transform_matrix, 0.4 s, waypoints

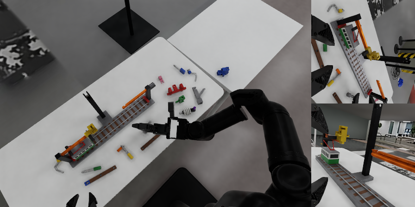R 514 -91 127, 77 61 -19, -4 -26 -97, 84. L 394 227 270, 67 -49 -56, -59 -81 1, 38. Camera 242 6 1053, 28 -27 -92, -69 -72 0
right matrix: 0.641 -0.037 0.766 0.514 -0.747 -0.256 0.613 -0.091 0.173 -0.966 -0.191 0.127; gripper: 0.084
left matrix: 0.458 -0.587 0.667 0.394 -0.327 -0.810 -0.488 0.227 0.827 0.005 -0.563 0.270; gripper: 0.038

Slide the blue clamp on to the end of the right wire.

right matrix: 0.535 -0.158 0.830 0.486 -0.749 -0.544 0.379 -0.250 0.391 -0.824 -0.410 0.112
left matrix: 0.459 -0.587 0.667 0.394 -0.327 -0.810 -0.487 0.227 0.826 0.006 -0.563 0.270
